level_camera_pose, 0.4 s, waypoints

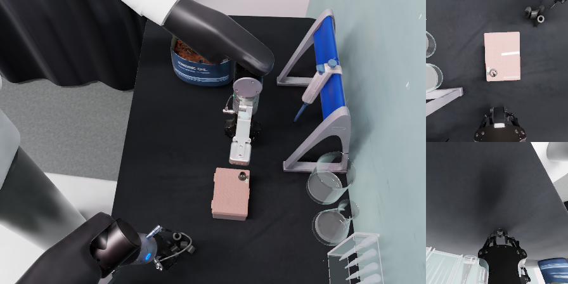R -101 855 184, 25 95 19, -61 1 79, 24. L 74 841 467, 0 100 -6, -99 1 11, 30. Camera 888, 0 88 48, 100 0 0
R475714296525595519439501579024 L518710367500600494401501511030

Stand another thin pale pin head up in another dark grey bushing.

R476719297525595519438501579023 L518716350500600496401501511030
